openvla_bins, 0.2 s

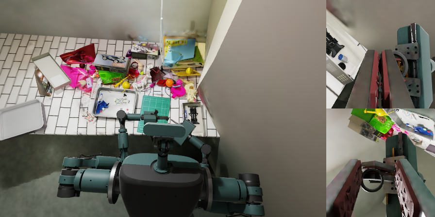R 54 93 1181, -74 -57 35, -55 82 16, 23. L 16 62 1179, 99 3 13, 12 26 -96, 1. Camera 1324, 1 -34 -94

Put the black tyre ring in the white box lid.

123 120 123 128 128 128 118 128 128 128 128 128 128 0
